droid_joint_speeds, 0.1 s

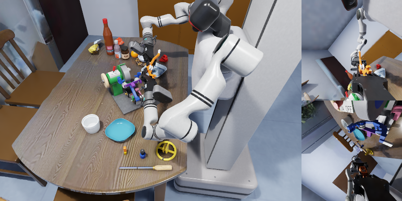R joints 36 87 -114 -51 -41 -92 208, 283 -54 265, -20 96 -18, -68 -27 -68, 24. L joints -29 -93 160 60 159 -71 199, 286 -11 248, 19 -96 18, -67 -26 -69, 31. Camera 158 725 807, 11 -70 -71, -99 -15 -1

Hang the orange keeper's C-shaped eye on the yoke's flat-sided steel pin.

[0.00, 0.00, 0.00, 0.00, 0.00, 0.00, 0.00, 1.00, 0.09, 0.19, 0.05, 0.06, 0.04, -0.07, -0.02, 0.40]
